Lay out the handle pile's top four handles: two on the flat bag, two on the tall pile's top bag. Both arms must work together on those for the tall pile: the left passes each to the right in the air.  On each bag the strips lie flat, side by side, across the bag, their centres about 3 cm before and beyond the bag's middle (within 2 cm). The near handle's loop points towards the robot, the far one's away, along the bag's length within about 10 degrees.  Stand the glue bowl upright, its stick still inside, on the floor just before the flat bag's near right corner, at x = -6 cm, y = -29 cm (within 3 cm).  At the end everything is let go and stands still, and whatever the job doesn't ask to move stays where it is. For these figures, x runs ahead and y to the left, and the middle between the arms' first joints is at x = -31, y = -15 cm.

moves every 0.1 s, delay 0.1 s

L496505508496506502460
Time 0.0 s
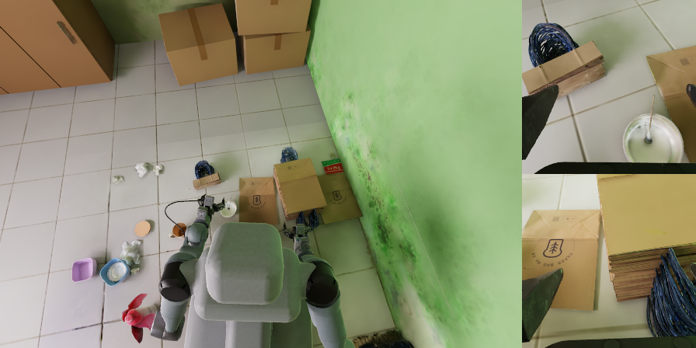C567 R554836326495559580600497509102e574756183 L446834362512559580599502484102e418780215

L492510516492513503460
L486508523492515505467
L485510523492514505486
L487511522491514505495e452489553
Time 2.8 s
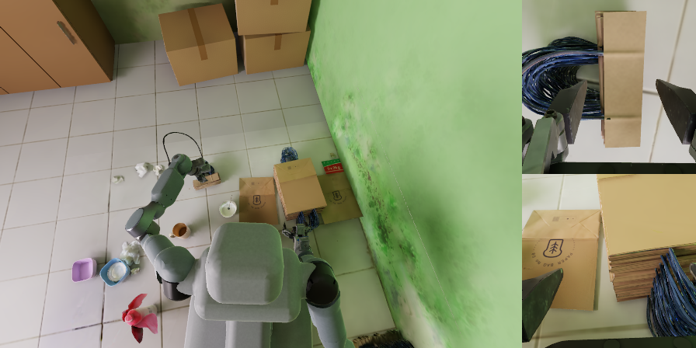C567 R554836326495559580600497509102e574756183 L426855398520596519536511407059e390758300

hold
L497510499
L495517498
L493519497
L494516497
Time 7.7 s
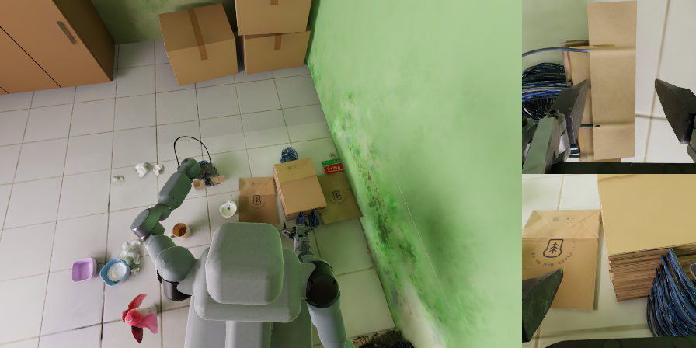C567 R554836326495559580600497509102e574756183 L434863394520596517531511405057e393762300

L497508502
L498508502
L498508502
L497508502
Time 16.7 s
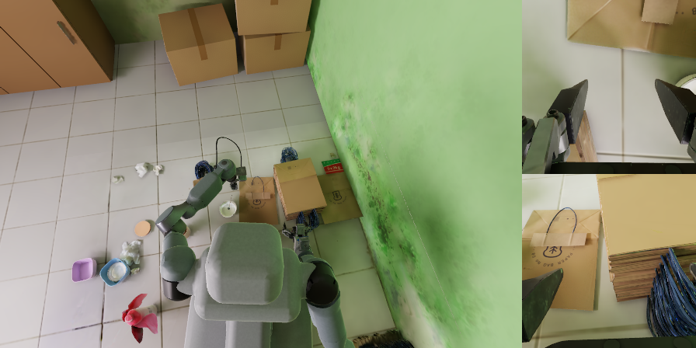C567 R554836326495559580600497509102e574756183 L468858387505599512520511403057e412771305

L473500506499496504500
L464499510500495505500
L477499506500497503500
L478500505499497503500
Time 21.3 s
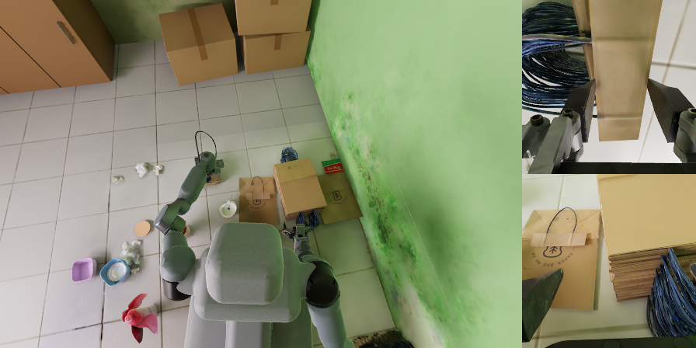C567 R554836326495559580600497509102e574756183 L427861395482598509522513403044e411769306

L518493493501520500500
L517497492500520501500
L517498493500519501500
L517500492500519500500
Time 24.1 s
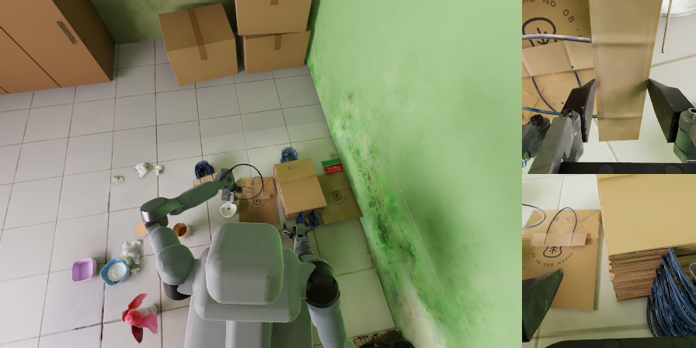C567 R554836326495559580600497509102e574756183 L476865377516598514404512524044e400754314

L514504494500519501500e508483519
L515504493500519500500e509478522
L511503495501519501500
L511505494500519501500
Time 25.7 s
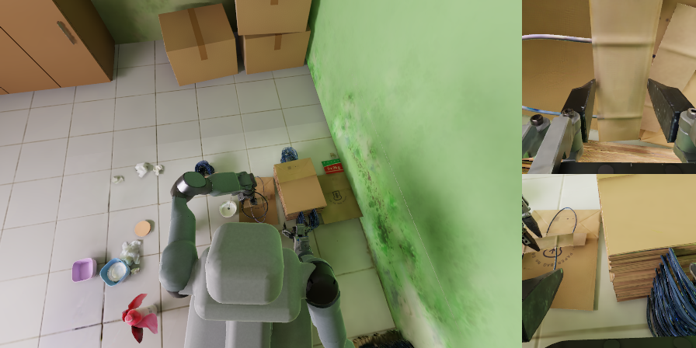C567 R554836326495559580600497509102e574756183 L502878366520598493476512596044e433738336

L502513499500508501500
L501511500501506501500
L501510500500505500500
L501509499500505500500
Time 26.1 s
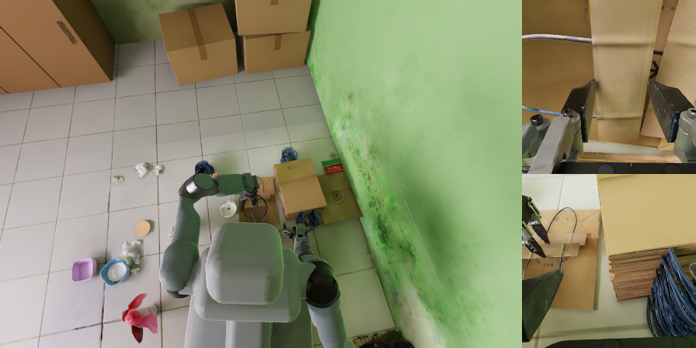C567 R554836326495559580600497509102e574756183 L504883364520598491486512598044e440741336

L500508501500504501500
L501507499500504500500e503510496
L501507500500504500500e500511495
L502506498
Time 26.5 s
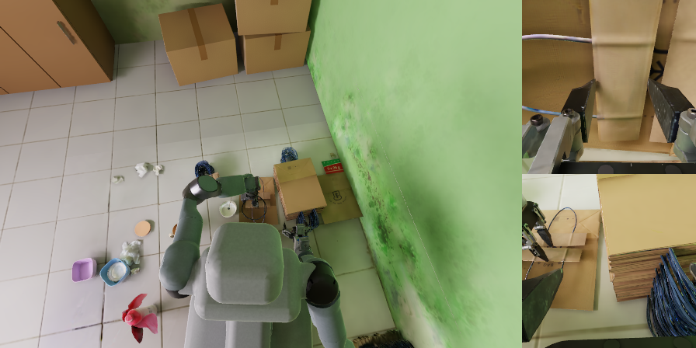C567 R554836326495559580600497509102e574756183 L505886364518598490493511599044e442743335

L501502501
hold
hold
hold
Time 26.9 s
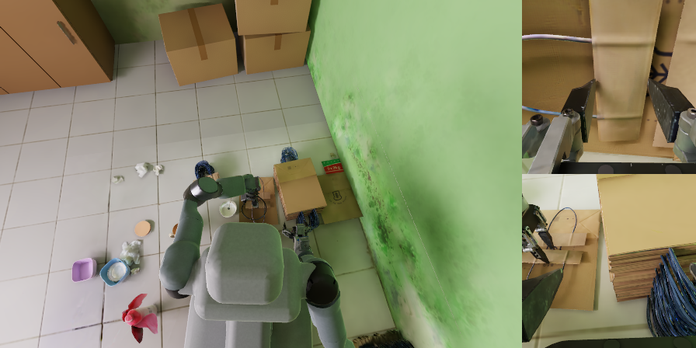C567 R554836326495559580600497509102e576756184 L505887364518598490493511599044e442745334

R499490508498493499472 L500500500500501500518
R499480516495486498472 L500500501500501500518
R502474525496484496480 L499488501500500500513
R501477527496483496495 L497477502
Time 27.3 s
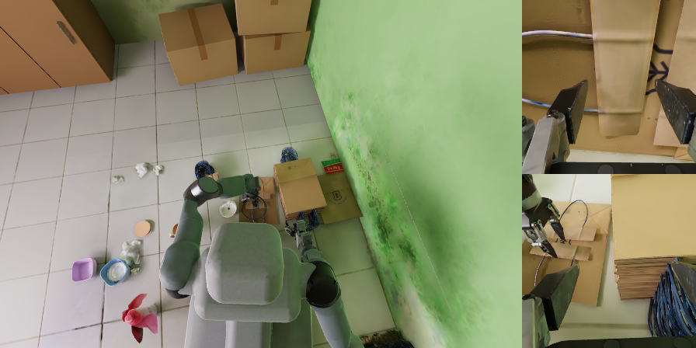C567 R553831331484565574597496525074e586757191 L505885364518598490493512599060e440743335

R501483524496484496500 L493469505501499499500e472481507
R502486523497485495500e548500541 L490467505502499499500e467479505
R501492517498489497500e540496534 L492474502
R500496515498489496500 L491475504501499498500
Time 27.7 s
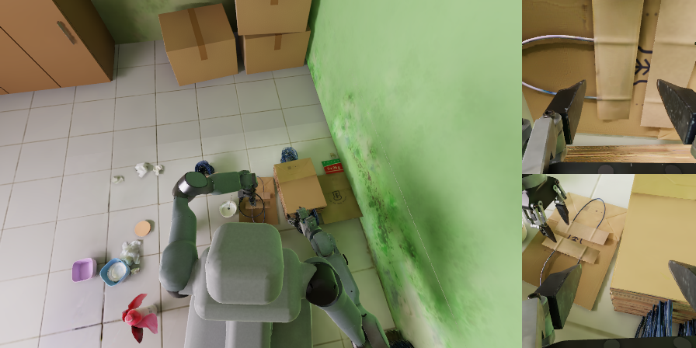C567 R553825340472570565588492546074e604759208 L500872366519598492492510599060e429735336

R497500513496488496500 L485473506502498498500
R499497515497489497500 L481476508503498499500
R500498515497489497500e535485541 L482480508503498498500
R500500516497488496500e537480547 L477483509503498497500
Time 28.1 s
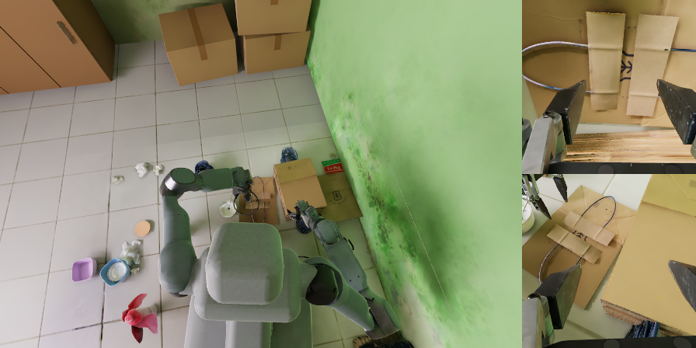C567 R552824345465574557580492559074e614757221 L494864369521598496489507599060e420729336

R501500515498489495500 L475487511503497498500
R499501514497488496500 L474491512503497499500e481484497
R499501515497487495500e519486543 L472494511503497498500e481485496
R502501516498489495500e517485538 L469496512504497499500
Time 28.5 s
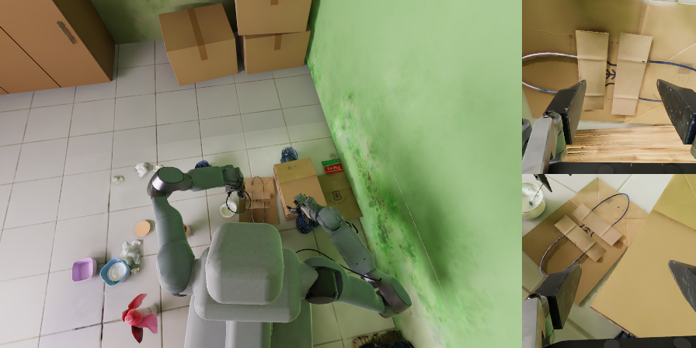C567 R552824352461578548568489573074e623751237 L483860374525597502484502599060e411724334

R500501514498489495500 L468498512504497499500
R500502516498488495500 L471499511504498498500
R501501516499489496500 L471500511503497499500
R501501516499489495500e503494532 L470500512503497499500
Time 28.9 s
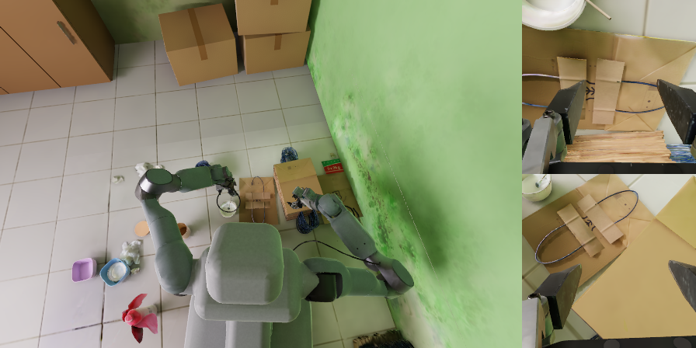C567 R551823358459582540553486583074e626748252 L470859379526596508479498598060e402721330

R499501516498488495500e502495534 L469499514504497498500
R501500516499489495500 L468500514504496499500
R500501516500489495500 L469501513504497499500
R498502516500488495500 L469500514505497499500
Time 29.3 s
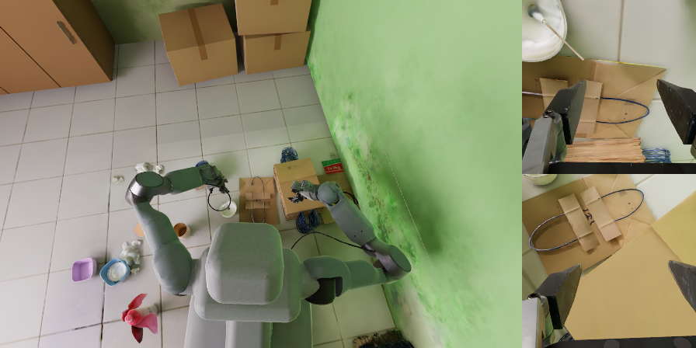C567 R551824364459585531537484592074e626748264 L459858384529595514476493597060e395720326

R499501516499489496500 L468501512504497500500
R500501516499489496500 L469502511503497499500
R500501517500488495500 L468501513504497499500
R500501515501490495500 L468502512503497499500
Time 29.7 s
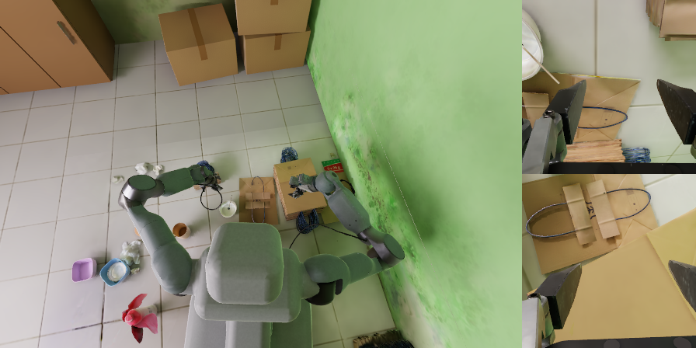C567 R550823371460588524519482597074e623748275 L446858390529593522471487595060e390720322

R500501515501489495500 L469503512503497499500
R499501516500487495500 L467505513504497500500
R499500516500490495500 L468505511504497500500
R500501515501491495500 L472509509503497500500
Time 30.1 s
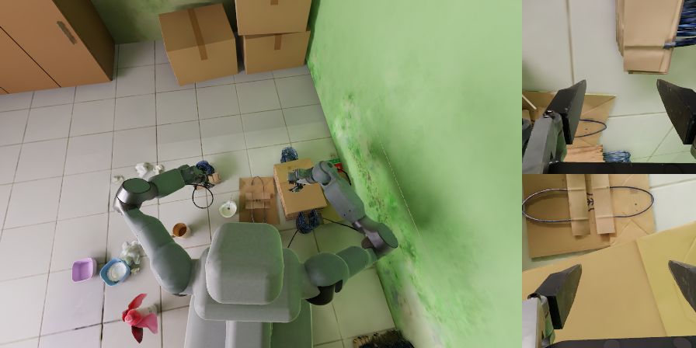C567 R549823378462591519502480598074e619748285 L434859395530591528467482593060e387721319

R499502513501490496500 L477512508
R499501511501491497500 L480513507502498500500
R501501509501493497500 L484510507
R501502505500496498500e500491510 L490506503
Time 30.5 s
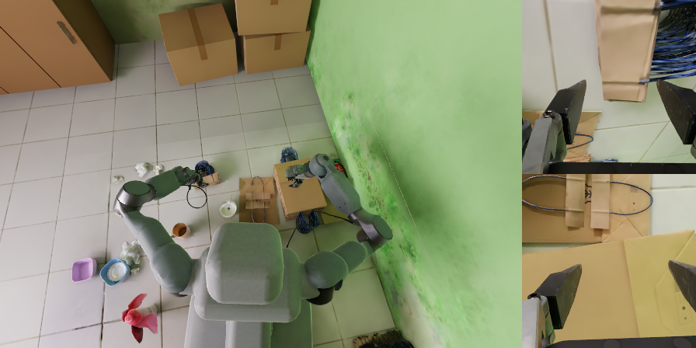C567 R548823383465592516488478597074e616747291 L426863398529590531465480591060e387724318

R500502505500496498500e500490511 L495506502
R501501507501495497500 L499508501
R501501508501495498500 L499510500
R500501505501495498500 L498508501
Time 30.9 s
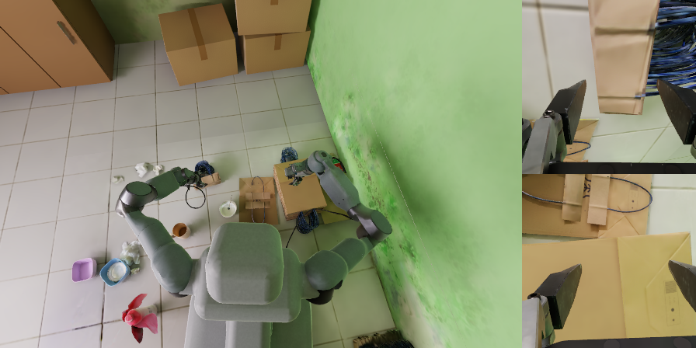C567 R547823386466593515481477595074e615745296 L425866399529590531465480591060e388727319

R501502505501495498500 L497507501
R499501505500495498500 L497508500
R500501505500496498500e498491511 L498508500
R500501504e500491507 L500505500
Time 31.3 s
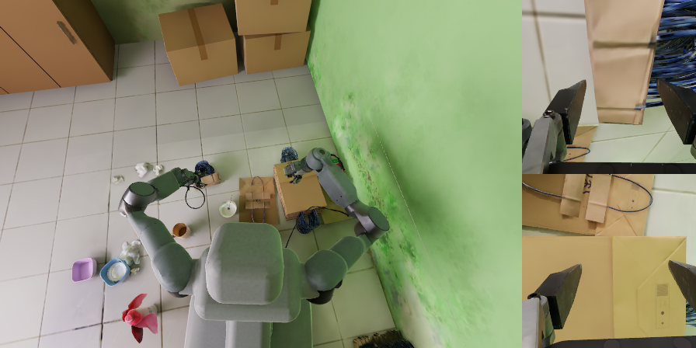C567 R547823388467593514475477594074e613744298 L424869399529590531465480591060e389728319

R502502501
R502502499
hold
hold
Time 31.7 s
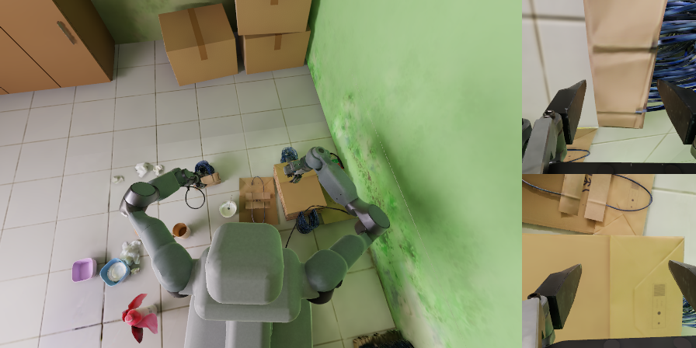C567 R547823388467594514474477594074e613743299 L424869399529590531465480591060e389729319

hold
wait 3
L500500500501500500479
L500500500501500500479
L500500499500500500485
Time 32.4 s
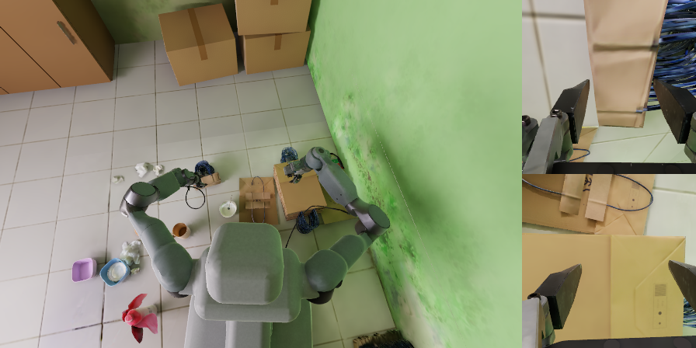C567 R547823388467594514474477594074e613743299 L424869399529590532465479591047e389729319

L499500500500500500492
L498500500500500500493
L499500500500500500493
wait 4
R493500500 L500491500
R485501500 L500481500
R478501499 L506471500
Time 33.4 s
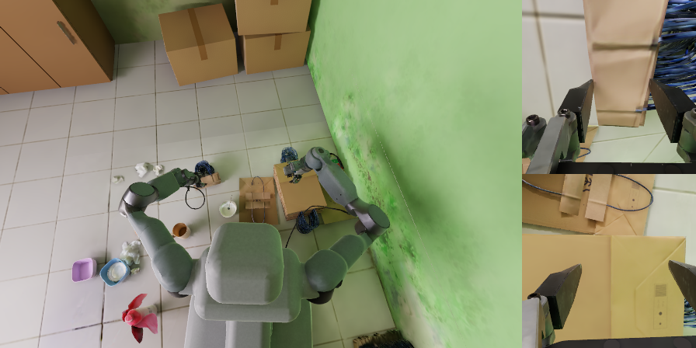C567 R545824388467594514475477594074e613743300 L423866399529590532464479591047e387727318

R476501499 L512467497
R484501500 L512477496
R485501500e496496508 L519482495
R483501500e495496509 L526483491499501500490
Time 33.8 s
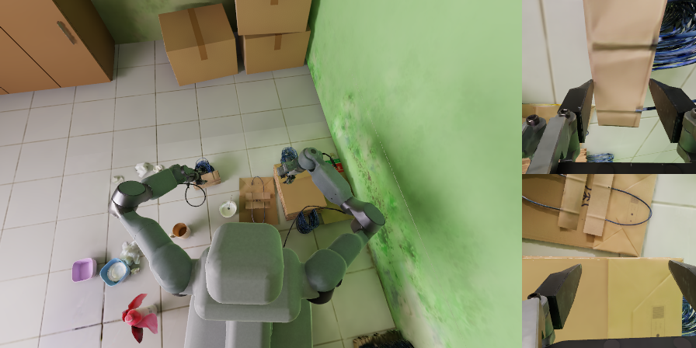C567 R538824387467593514475477594074e610744302 L427856398529590532464479591047e384719317

R478501499 L533479490
R484500499 L522486494
R486500500 L523489493500502499490
R483501501 L528489492
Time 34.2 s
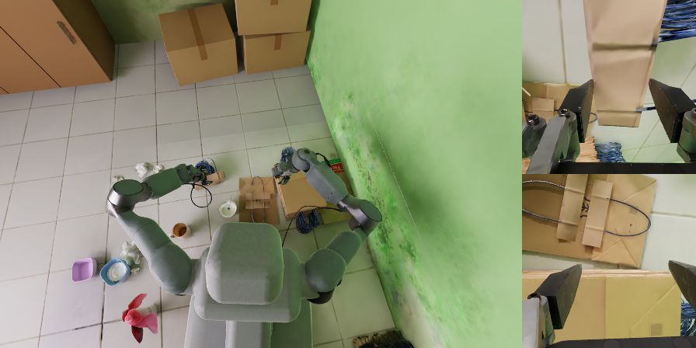C567 R530825387467594514474477594074e607745305 L438850394529591530466480592047e383716317

R477501499 L537487490
R485500499 L528491493499502499490
R486500500 L526492493
R483502501 L528490492e502500502
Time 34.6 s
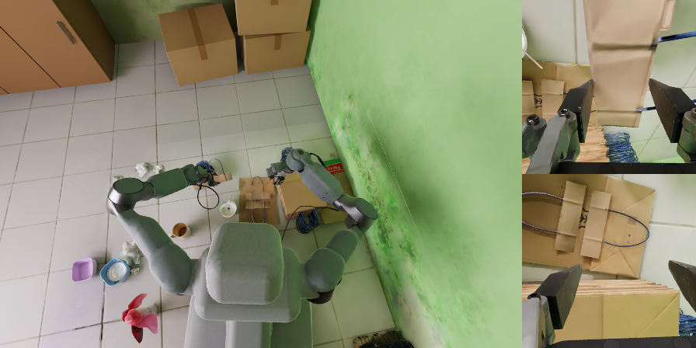C567 R524825386467594514474477594074e604746307 L447847392530591529467481592047e384715318

R477502500 L538487489500502499490e504501503
R486501500e494497508 L528491492
R487502501e494497507 L525493492
R485504501 L529491491499501500490
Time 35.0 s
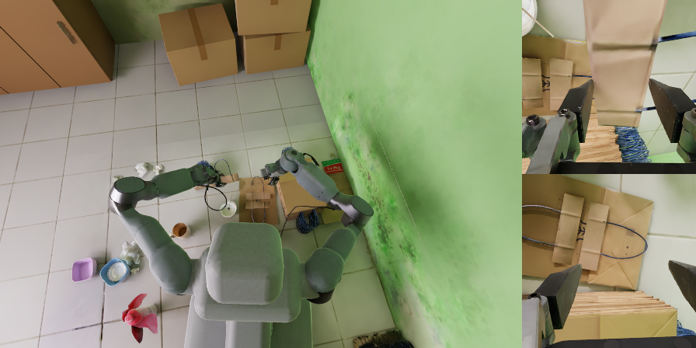C567 R517826386467593514474477594074e601746310 L458844389530591529467481593047e386715320

R479505500 L539488488
R487504500 L526490494
R488506501 L524491493
R485509501 L528491492500501500490
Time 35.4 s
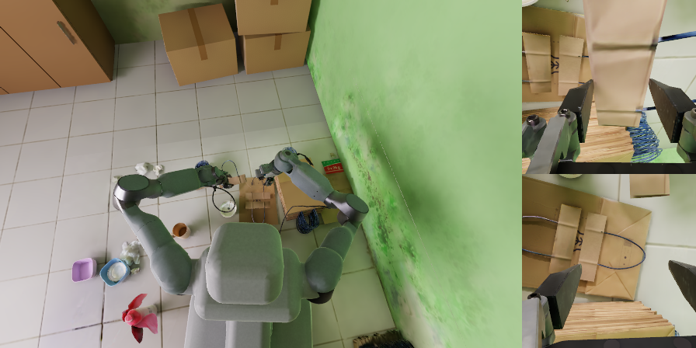C567 R511827386467593514474477594074e597747313 L469840386530591528468482593047e389715322

R481509500 L535489490500503499490
R489507500 L523492494
R493508501 L516493496
R493510502 L516494496
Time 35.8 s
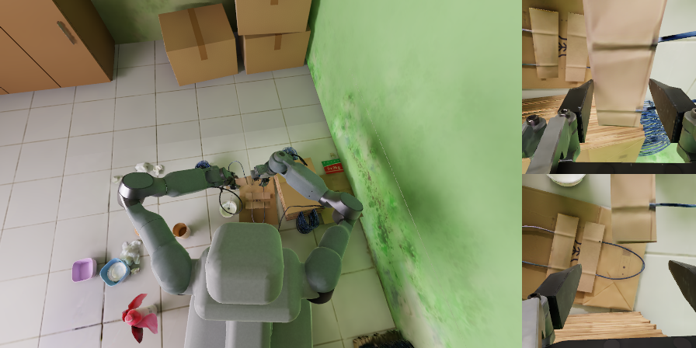C567 R505830386467593514474477594074e593749314 L479837383531591527470482594047e393714325

R492510501 L518494494499501499490e512491509
R494508501 L514495495e511489509
R496506501 L507496499
R496506501 L503499499
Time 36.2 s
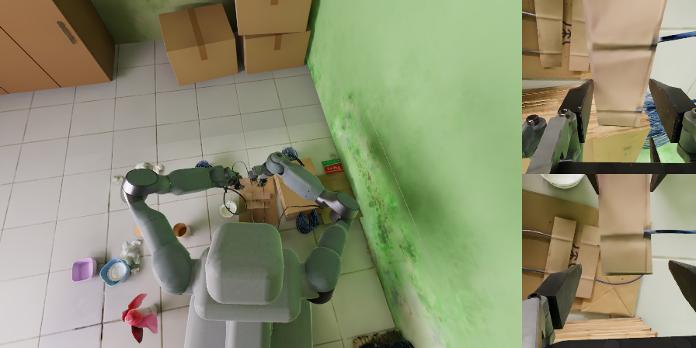C567 R502833386467593514474477594074e591751315 L485835382533591526471483594047e395712327

R497507501
R497507501
R496507501 Le506491504
R496507501 Le507489505
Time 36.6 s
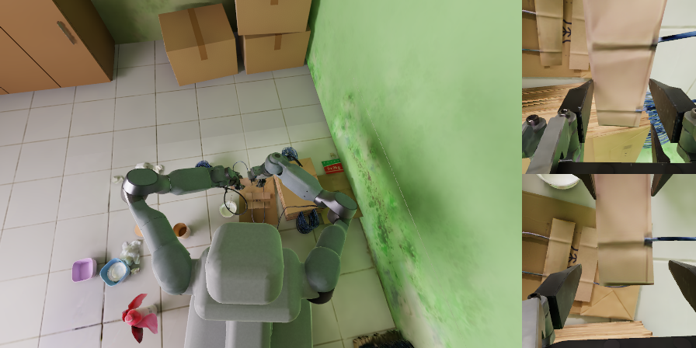C567 R501836387467593514474477594074e589752315 L485835382533591526470484594047e396712328

R498505500
R500502500
hold
hold
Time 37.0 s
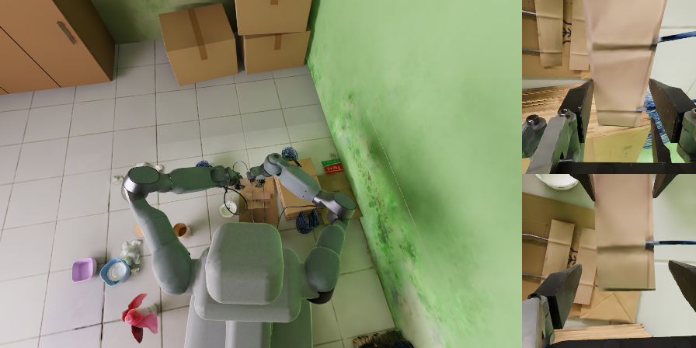C567 R500837386467594514474477594074e588752315 L485835382533591526471483594047e397710328

R499501500500500500465
R500501500500500500465
R500500500500500500475
R500500500500500500492
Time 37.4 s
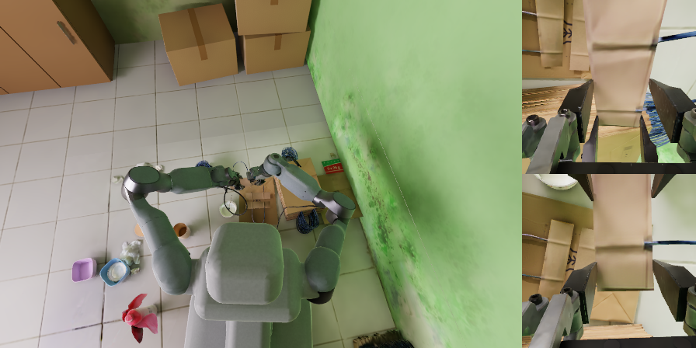C567 R500837387467593514474477594047e588752315 L485835382533591526471483594047e397710329

R500500500500500500492
R500500500500500500492
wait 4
L500500500500500500515
L500500500500500500515
L500500500500500500511
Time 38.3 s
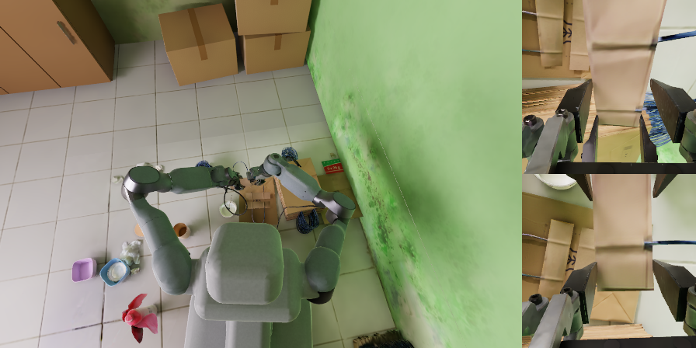C567 R500837387467593514474477594047e588752315 L485835382533591526471483594058e397710329

hold
hold
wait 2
R509499501 L496492498
R518499502 L492485496
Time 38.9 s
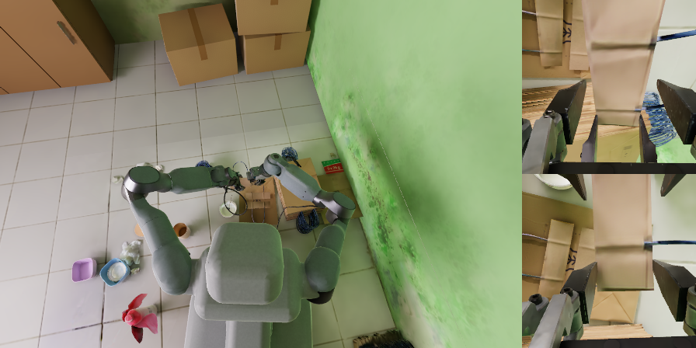C567 R502837387467594514474477594047e590752314 L484833382533591526471483594060e395708327

R529500503 L480484500
R532498503499501500490 L470488504500499501500
R521497502 L477494505
R520497503 L479498506e493490494
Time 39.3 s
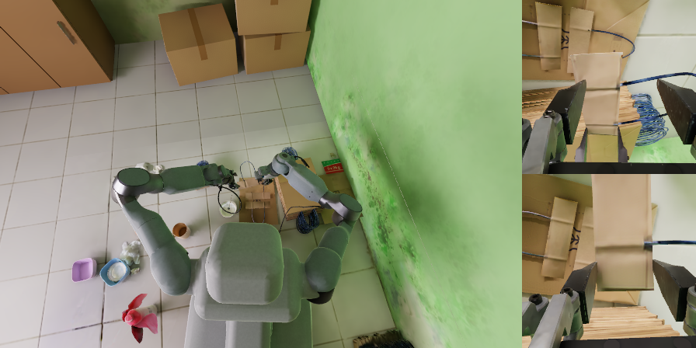C567 R513838388469594513475478594047e595750312 L476829383531591527469482594060e391704324

R527497503500501501490 L473500508500499500500e491490492
R537497505 L461501515501497501500
R521498503 L475501509
R519498503499501500490 L477503508
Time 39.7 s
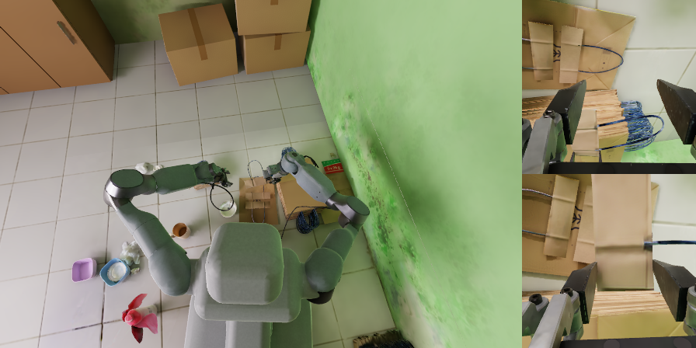C567 R523837389468594514476478594047e601748309 L465829386531591528468482593060e387702321

R526498502 L473505510501499500500
R538498505 L462507515501497501500
R524497505 L476505508
R521497504500502500490 L478509509501498500500
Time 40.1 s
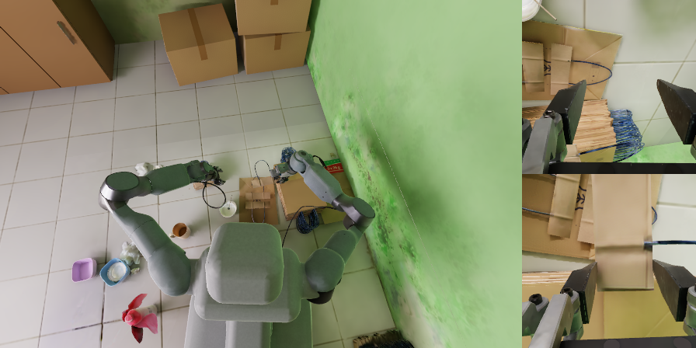C567 R535837390469594513476479595047e605746306 L455831390531590530467481592060e384703318

R526496504 L474514510
R537497505499502500490 L464520510500498501500
R523498504e505500494 L476513507
R522497505e504500495 L480516506
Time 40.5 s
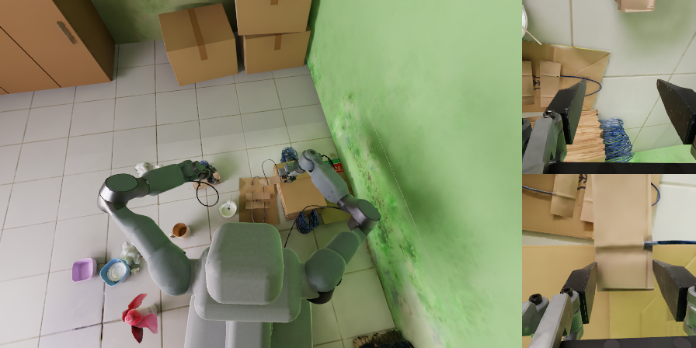C567 R545837391469594512477480595047e608745304 L445836394530590531465480591060e383705317

R527497504 L478522507500499500500
R537498505500502500490 L471528509
R524498504 L480518505
R521499504 L483519505500498501500
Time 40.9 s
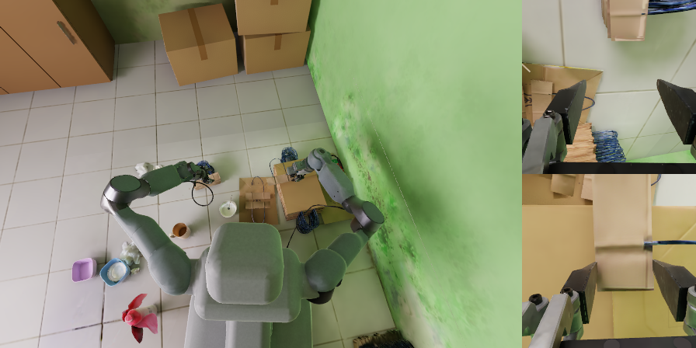C567 R556837392469594512477480595047e611744302 L437845397530590532464480591060e384710318

R527500504499501500490 L482525506
R538501505 L476531507
R524499505 L482519505
R521504504 L485520504500498501500
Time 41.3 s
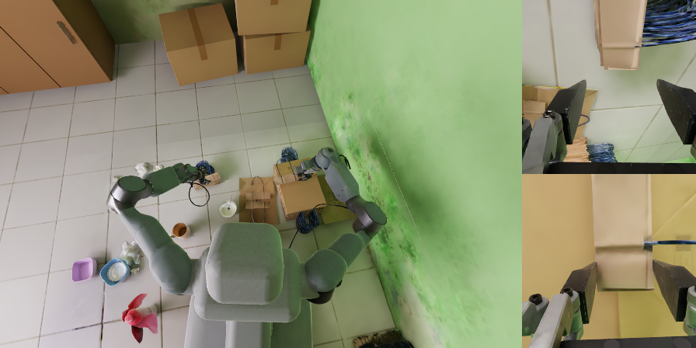C567 R567838393470595511479482596047e612743301 L430853398529590532463480591060e386716320

R521507504 L488524504
R524508504 L486526503
R520507503500502500490 L487520505
R512504502 L492511504
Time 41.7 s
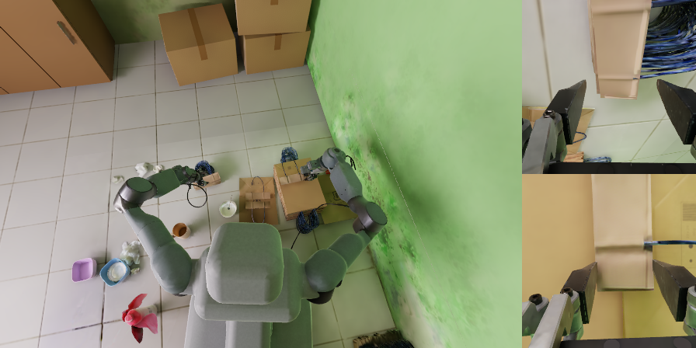C567 R574841394470595511479482596047e612743301 L426862400529590533462480590060e389721321

R508505502 L495510501
R507506502 L498510501
R507507502 L499511499
R506506501 L499509500
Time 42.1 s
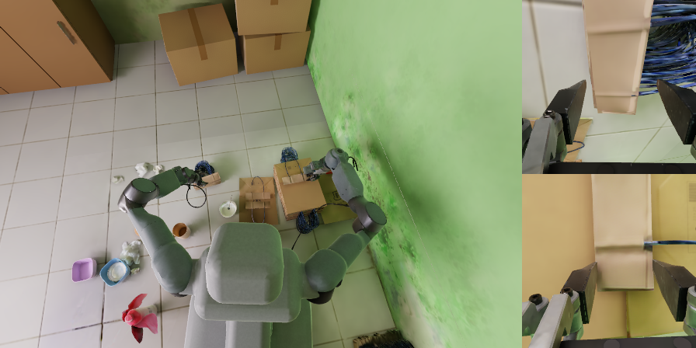C567 R577844395470595511479482596047e611743301 L425866400529590533462479590060e391725322

R504505501 L498508500
R505505501 L498508500
R504506501 L499508500
R504506501 L500507500
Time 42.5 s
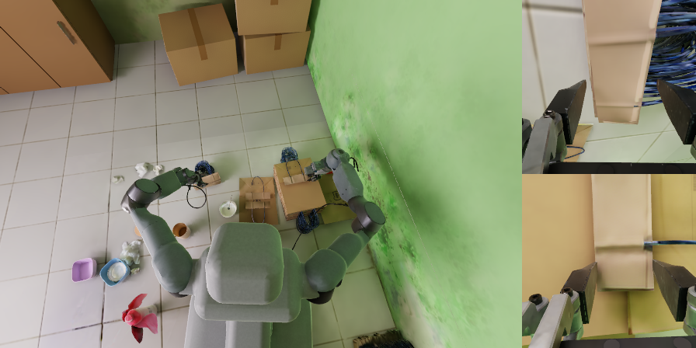C567 R579846395470595512480481596047e611744302 L425869401529590533462479590060e392727322

R502503500 L500504500
hold
hold
hold
